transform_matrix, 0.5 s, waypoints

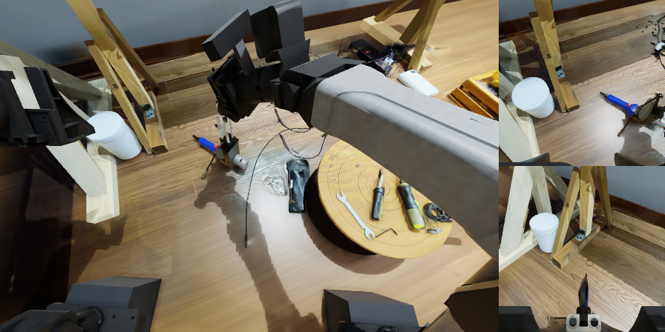R 462 51 311, 42 76 -50, 88 -48 1, 33. L 336 316 373, 74 1 -67, 2 -100 0, 74. Camera 156 -19 635, 43 2 -90, 5 -100 0
right matrix: 0.231 0.879 0.416 0.462 0.443 -0.476 0.760 0.051 0.866 0.009 -0.499 0.311; gripper: 0.033
left matrix: 0.668 0.020 0.744 0.336 0.013 -1.000 0.015 0.316 0.744 0.000 -0.668 0.373; gripper: 0.074

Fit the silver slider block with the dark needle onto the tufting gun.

right matrix: 0.258 0.862 0.435 0.464 0.436 -0.506 0.744 0.049 0.862 -0.003 -0.507 0.290; gripper: 0.000
left matrix: 0.669 0.019 0.743 0.336 0.013 -1.000 0.014 0.316 0.743 0.000 -0.669 0.373
